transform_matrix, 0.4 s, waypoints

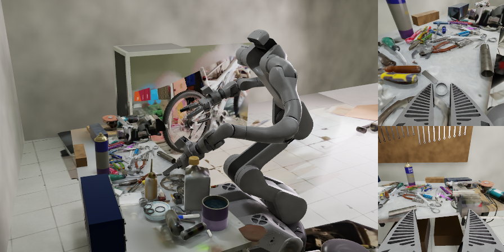R 335 -265 180, 92 -2 -38, -2 -100 0, 119. L 565 123 24, 47 -57 -67, -77 -63 0, 38. Camera 1030 1679 855, -33 -88 -34, -94 35 0
right matrix: 0.383 -0.020 0.923 0.335 -0.010 -1.000 -0.017 -0.265 0.924 -0.003 -0.383 0.180; gripper: 0.119
left matrix: 0.428 -0.773 0.468 0.565 -0.517 -0.634 -0.575 0.123 0.741 0.004 -0.672 0.024; gripper: 0.038

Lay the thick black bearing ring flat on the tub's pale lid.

left matrix: 0.430 -0.772 0.469 0.565 -0.517 -0.636 -0.573 0.124 0.740 0.004 -0.672 0.021; gripper: 0.032
